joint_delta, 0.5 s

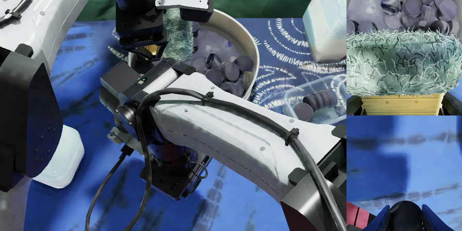R joints 41 96 61 -67 7 -12, 186 -61 63, -8 -23 -97, 82 -57 7, 30. L joints -24 125 122 -81 14 65, 390 -11 154, -1 -26 -97, -100 -2 1, 68. Camera 1 0 715, 41 -6 -91, -3 -100 5

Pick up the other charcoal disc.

R570641529471586343470 L500501500500500500459
